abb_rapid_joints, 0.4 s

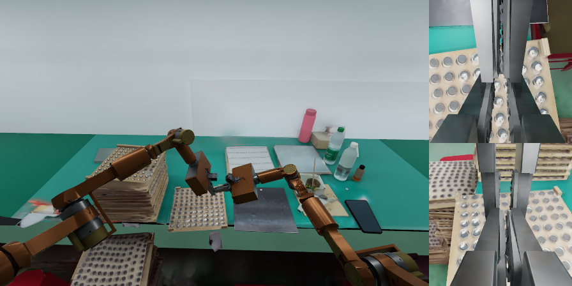R joints 155 -90 -81 -40 66 78 -83, 741 -11 151, 7 90 -42, 100 -8 1, 0. L joints 6 96 -50 -38 -65 78 50, 743 10 139, -4 -45 -89, -100 7 1, 6. Base. Camera 158 0 742, 84 0 -54, 1 -100 0
T_ROB_R: MoveAbsJ [155.4,-90.2,-80.7,-40.0,66.3,78.0,-83.1], vmax, fine, tool0;
T_ROB_R: g_MoveTo 0.1;
T_ROB_L: MoveAbsJ [6.1,95.9,-50.3,-37.5,-65.0,78.4,50.4], vmax, fine, tool0;
T_ROB_L: g_MoveTo 6.1;
Set_base [0.0,0.0,0.0];

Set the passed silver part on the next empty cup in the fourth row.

T_ROB_R: MoveAbsJ [155.4,-90.2,-80.7,-39.9,66.2,78.0,-83.2], vmax, fine, tool0;
T_ROB_R: g_MoveTo 0.0;
T_ROB_L: MoveAbsJ [6.1,95.9,-50.3,-37.5,-65.0,78.3,50.4], vmax, fine, tool0;
T_ROB_L: g_MoveTo 0.0;
